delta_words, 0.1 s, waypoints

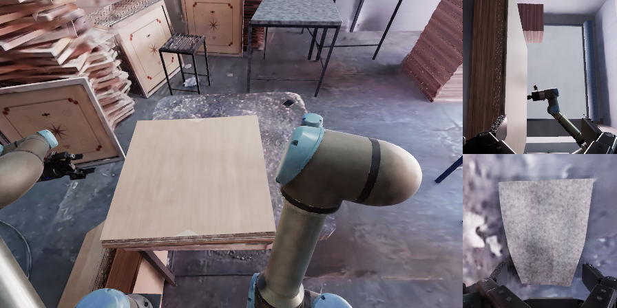R 279 887 585, 1 99 -17, 100 -2 -4, 87. L -593 748 587, 98 -3 21, -3 -100 -1, 88. Camera 895, -2 77 64, 100 2 0

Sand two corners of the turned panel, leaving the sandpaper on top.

R down 6 tipaway 0 open 1 L down 1 near 1 tipaway 0 open 1
